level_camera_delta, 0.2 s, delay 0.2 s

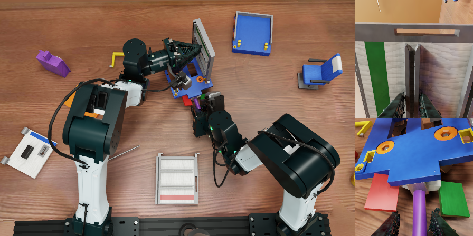R 64 871 332, -41 48 77, 91 26 32, 25. L 56 729 454, 94 -2 33, 1 100 1, 11. Camera 899, 0 95 33, 100 0 0

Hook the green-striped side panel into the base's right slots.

R500500500500500500499 L500506500499500500489
